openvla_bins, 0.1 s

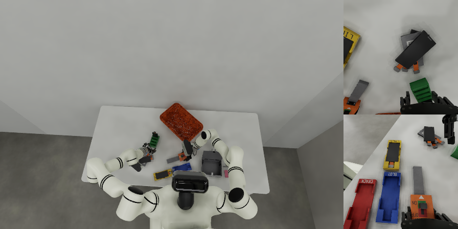R 89 292 1423, -39 55 74, -29 -84 47, 48. L -143 227 1408, 24 -3 97, -80 -57 18, 53. Camera 1405, -1 -48 -87

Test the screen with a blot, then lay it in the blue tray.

128 128 128 128 128 128 147 121 138 124 114 129 160 225
